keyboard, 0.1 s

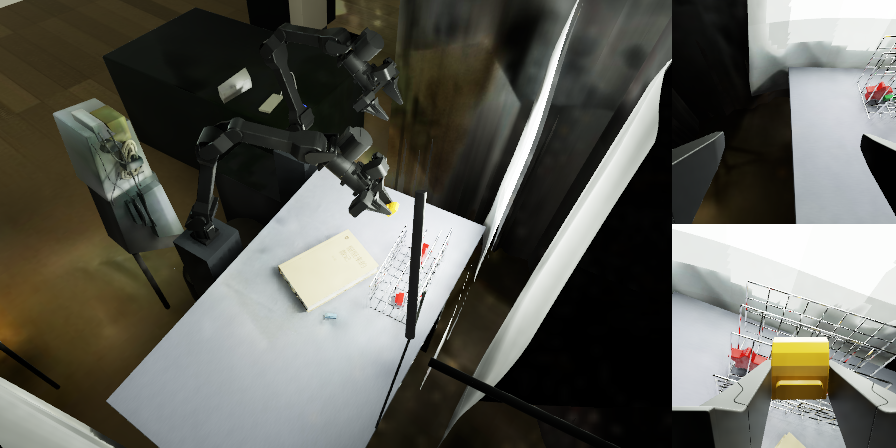R 131 804 736, 75 56 -35, -29 -20 -94, 27. L 162 742 1069, 66 63 -41, -53 0 -85, 86. Camera 1033, 0 76 65, 100 0 0

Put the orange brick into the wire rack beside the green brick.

R> d5 r5 s7 e2 l2 x27
